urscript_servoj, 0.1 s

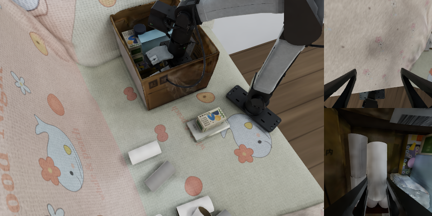R joints -67 94 67 -55 -8 -53, 149 -594 81, 19 -7 -98, -23 -97 3, 37. L joints -17 77 98 -84 -7 -14, 272 249 304, 47 -1 -88, -2 -100 0, 98. Camera 474 -280 671, -31 -33 -89, -74 67 1
servoj([-1.1668, 1.6431, 1.1779, -0.9647, -0.1478, -0.9274]) # right
rq_move(160) # right
servoj([-0.2961, 1.3422, 1.7112, -1.4650, -0.1272, -0.2452]) # left
rq_move(0) # left

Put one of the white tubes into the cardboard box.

servoj([-1.1679, 1.6526, 1.0948, -0.7405, -0.2257, -0.9419]) # right
rq_move(161) # right
